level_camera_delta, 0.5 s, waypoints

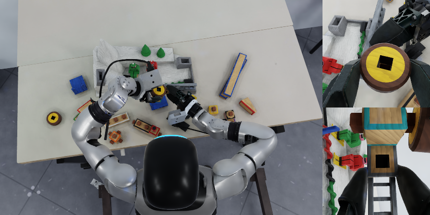R 24 895 352, -75 6 66, 10 -98 19, 31. L -12 846 332, 65 72 22, 27 6 -96, 51. Camera 1013, 0 95 31, 100 0 0

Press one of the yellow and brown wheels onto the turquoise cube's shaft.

R500501500500500500486 L495505502490495490486
